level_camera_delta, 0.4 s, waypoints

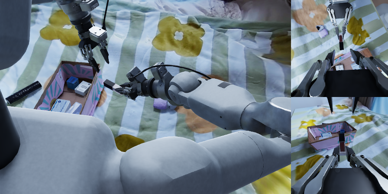R -89 824 757, -69 54 47, 56 0 83, 20. L -146 749 795, 30 93 -20, -56 0 -83, 49. Camera 1006, 1 75 66, 100 -1 0

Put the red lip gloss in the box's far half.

R500501500500500500486 L522574486499495496501
